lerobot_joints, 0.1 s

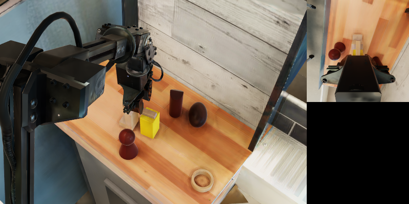R joints 22 28 8 2 53 -86, 329 137 92, 0 1 -100, 96 30 0, 27. Camera 38 -166 672, 43 40 -81, 68 -74 0
{"j1.pos": 22.3, "j2.pos": 27.9, "j3.pos": 8.3, "j4.pos": 1.6, "j5.pos": 53.1, "j6.pos": -85.6, "grip.pos": 49}

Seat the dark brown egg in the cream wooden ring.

{"j1.pos": 22.2, "j2.pos": 27.9, "j3.pos": 8.3, "j4.pos": 1.6, "j5.pos": 53.1, "j6.pos": -85.6, "grip.pos": 49}
